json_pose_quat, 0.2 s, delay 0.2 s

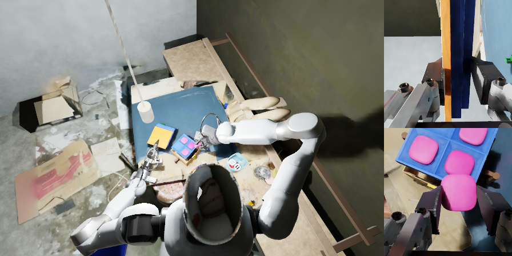R 467 8 172, 22 44 -87, 95 -32 7, 38. L 506 247 147, 93 -37 5, 4 -2 -100, 27. Camera -86 40 1342, 50 0 -87, -3 -100 -2
{"right": {"position": [0.467, 0.008, 0.172], "rotation": [0.117, -0.780, -0.572, -0.224], "gripper": 0.038}, "left": {"position": [0.506, 0.247, 0.147], "rotation": [0.404, -0.386, 0.572, -0.601], "gripper": 0.027}}

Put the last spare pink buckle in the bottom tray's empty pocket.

{"right": {"position": [0.469, 0.060, 0.170], "rotation": [0.109, -0.823, -0.502, -0.243], "gripper": 0.000}, "left": {"rotation": [0.404, -0.387, 0.571, -0.601], "gripper": 0.000}}
